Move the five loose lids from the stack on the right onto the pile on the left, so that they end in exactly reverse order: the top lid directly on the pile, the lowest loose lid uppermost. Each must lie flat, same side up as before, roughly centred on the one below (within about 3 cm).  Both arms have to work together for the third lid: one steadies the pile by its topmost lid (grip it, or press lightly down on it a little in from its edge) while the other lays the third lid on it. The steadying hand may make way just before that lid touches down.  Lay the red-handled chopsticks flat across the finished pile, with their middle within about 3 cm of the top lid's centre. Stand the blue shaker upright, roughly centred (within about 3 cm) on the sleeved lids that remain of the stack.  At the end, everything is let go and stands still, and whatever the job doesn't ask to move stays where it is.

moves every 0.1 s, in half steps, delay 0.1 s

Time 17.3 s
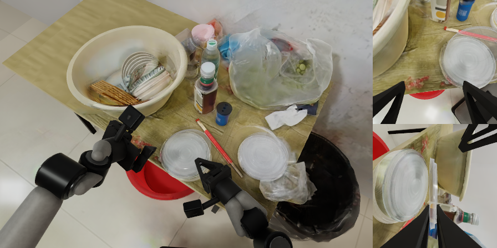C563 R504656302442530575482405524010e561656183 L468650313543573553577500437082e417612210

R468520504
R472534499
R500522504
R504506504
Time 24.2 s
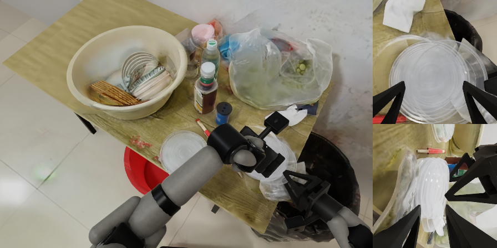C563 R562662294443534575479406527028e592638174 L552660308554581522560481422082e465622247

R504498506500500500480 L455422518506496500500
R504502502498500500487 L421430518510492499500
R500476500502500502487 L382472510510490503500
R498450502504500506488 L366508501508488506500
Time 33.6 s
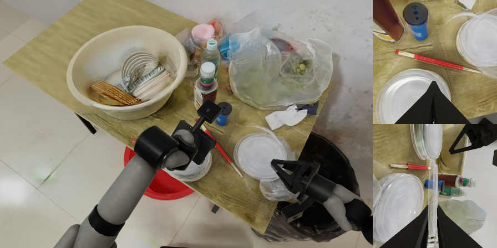C563 R549653299428530562477405520010e603633187 L507654315542581540575494434000e443624232

R390480508 L388524500502502508500e414432464
R390476510 L400528501502502506500e428436466
R402480509 L434536499
R414482508 L462548498
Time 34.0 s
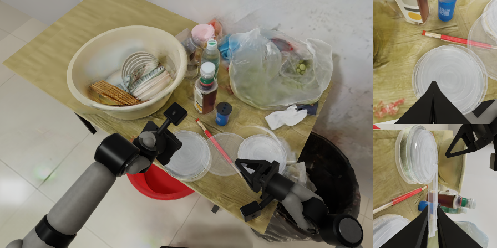C563 R526652300427531562477405521010e593639189 L487658317539581543574500433000e428613226

R434486507 L492540496
R446492507e477506515 L498532496
R466506508e489502513 L498514500
R476514505 L498504500
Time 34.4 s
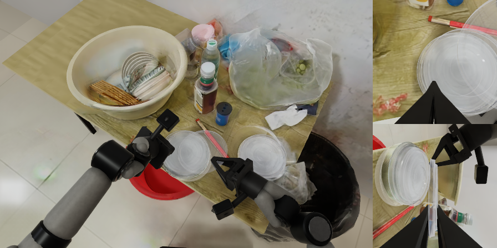C563 R512651301427530562478405520010e587642192 L484665316538582542574500433000e427613224

R488514505
R490514500
R496506500
R498498500
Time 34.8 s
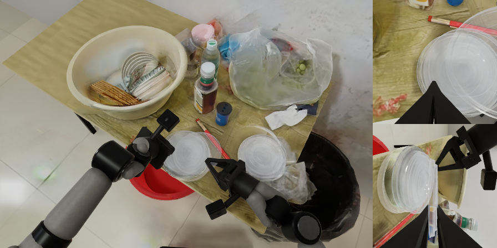C563 R510655301427530562477405520010e585643193 L484665316539582542574500433000e427613223

R500494500
R500494502
R500494500
R500494500
R502496500
R502496500
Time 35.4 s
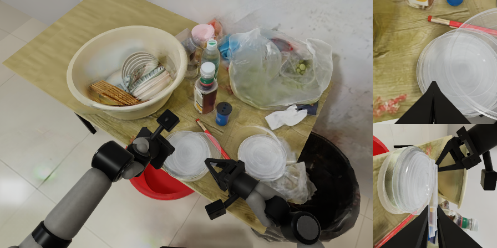C563 R509655301427530562478405520010e585643193 L484665316539582542574499433000e427613223

hold
hold
R494498502 L498482500
R486498507 L496466502
R467502516 L488448507
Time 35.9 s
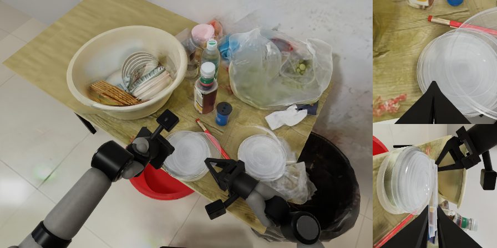C563 R509655302427529562478404519010e584643194 L483665316539582542575499433000e427613223

R451506524 L484436509
R461508520 L483440513
R479510515 L488454509
R494510506 L500474502
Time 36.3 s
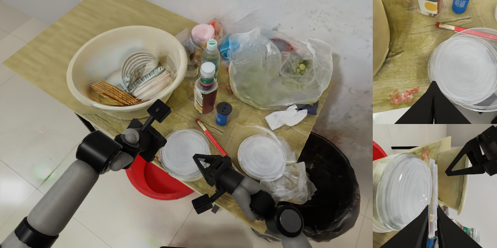C563 R502657305427529562478404519010e579644198 L479656318538582542575499434000e425609224

R496506502 L506484498
L506486500
L506486500
L506488500
L506488502
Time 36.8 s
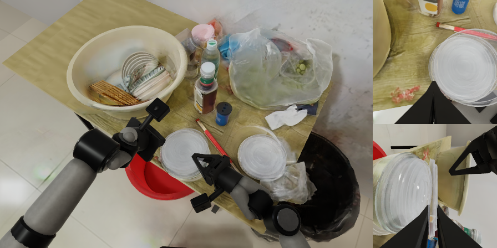C563 R501657305427529562478404519010e579645198 L479655318538582542575499434000e424608224

L504490502
L502492502
L502496498
hold
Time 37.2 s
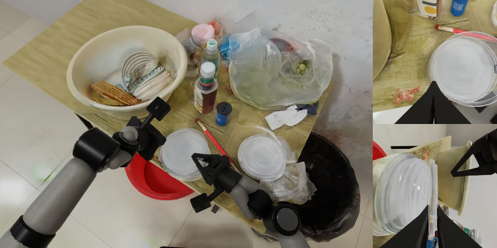C563 R501657305427529562478404519010e579645198 L479654318539582542574499433000e424608224

hold
hold
R504500498500500500528 L500498500500500502540
R506500498500500500528 L500498500500500502540
